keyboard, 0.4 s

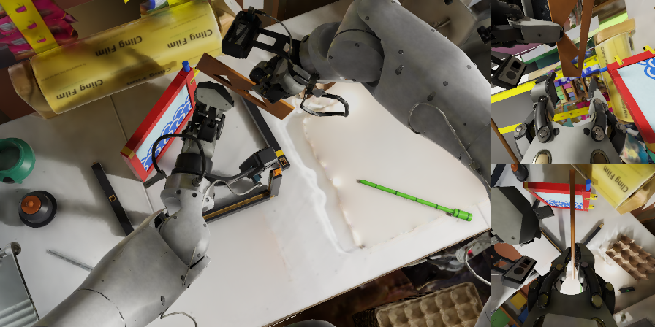R 21 812 391, -57 82 9, 38 16 91, 6. L -61 804 369, 16 8 98, -35 94 -2, 56. Camera 1063, 0 95 30, 100 0 0

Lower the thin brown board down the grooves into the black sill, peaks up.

R> x6 L> a88 r32 w14 k6 q12 l4
